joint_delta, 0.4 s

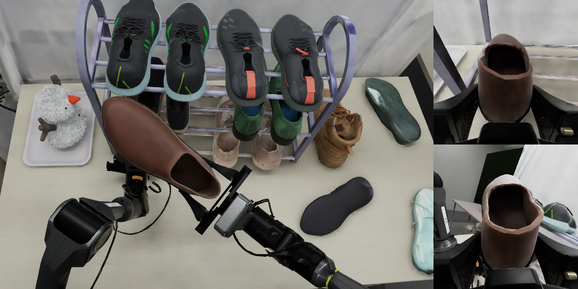R joints 39 68 -33 -14 -37 -12, 259 -27 348, 64 76 11, 69 -63 37, 73. L joints -34 129 -54 -45 -51 19, 464 130 64, 93 4 -37, 3 -100 -3, 72. Camera -3 6 1046, 43 -10 -90, -5 -99 9

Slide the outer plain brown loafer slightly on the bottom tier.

R500500500500500500460 L529487527607498449459
